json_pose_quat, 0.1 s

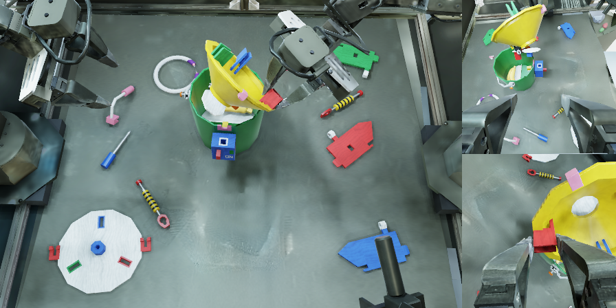R 12 -51 254, -28 57 -77, 70 67 25, 24. L 3 200 299, 1 -72 -69, -100 4 -6, 62. Camera -374 3 836, 44 2 -90, 3 -100 -1
{"right": {"position": [0.012, -0.051, 0.254], "rotation": [0.245, -0.330, -0.881, -0.233], "gripper": 0.024}, "left": {"position": [0.003, 0.200, 0.299], "rotation": [0.263, 0.630, -0.672, 0.289], "gripper": 0.062}}

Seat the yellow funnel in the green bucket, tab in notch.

{"right": {"position": [0.022, -0.043, 0.259], "rotation": [0.193, -0.304, -0.915, -0.181], "gripper": 0.000}, "left": {"position": [0.005, 0.218, 0.308], "rotation": [0.239, 0.668, -0.665, 0.235], "gripper": 0.063}}
